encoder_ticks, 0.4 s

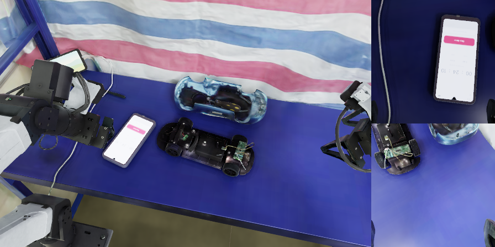R joints -6 76 66 -63 -36 -60, 279 -241 197, 31 55 -78, 86 -50 -2, 98. L joints 1 50 38 -47 4 8, 230 302 131, 53 -7 -85, -14 -99 -1, 98. Camera -121 9 698, 58 11 -81, 20 -98 1
1980,2909,2796,1336,1642,1366,98,2065,2614,2483,1517,2099,2141,98

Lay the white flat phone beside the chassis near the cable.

1980,2909,2796,1336,1642,1366,98,2071,2620,2535,1486,2123,2161,98
